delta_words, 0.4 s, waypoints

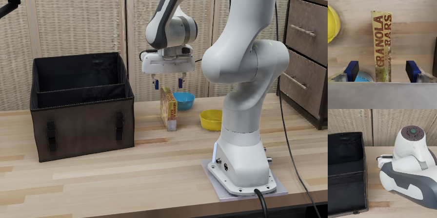R 18 484 1351, 0 100 0, -99 0 -15, 80. Camera 639, 0 40 92, 100 0 0

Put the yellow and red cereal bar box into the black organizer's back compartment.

R right 1 down 30 tipaway 0
